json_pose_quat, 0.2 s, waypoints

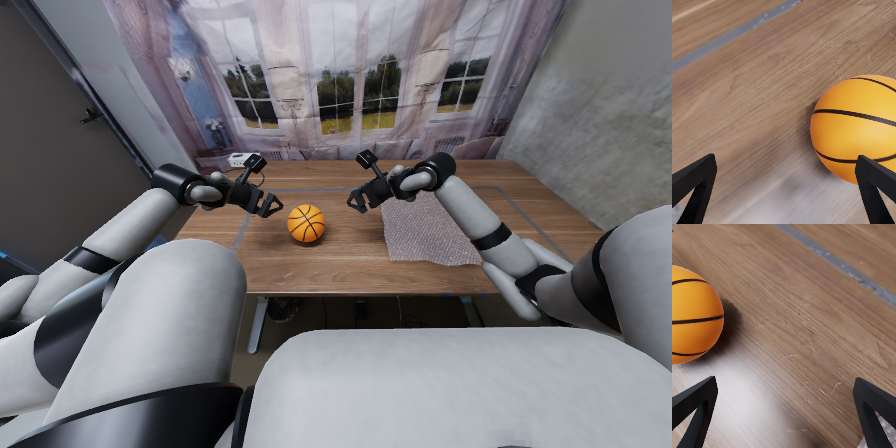R 555 -20 147, 53 51 -67, 69 -72 -1, 89. L 542 254 144, 58 -46 -67, -61 -79 1, 89. Base. Camera 66 60 523, 70 -1 -71, -1 -100 0
{"right": {"position": [0.555, -0.020, 0.147], "rotation": [0.153, -0.849, -0.339, -0.375], "gripper": 0.089}, "left": {"position": [0.542, 0.254, 0.144], "rotation": [0.135, 0.867, -0.293, 0.381], "gripper": 0.089}, "base": [0.000, 0.000, 0.000]}

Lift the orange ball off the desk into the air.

{"right": {"position": [0.554, 0.003, 0.138], "rotation": [0.182, -0.821, -0.390, -0.375]}, "left": {"position": [0.534, 0.255, 0.135], "rotation": [0.158, 0.845, -0.333, 0.388]}}
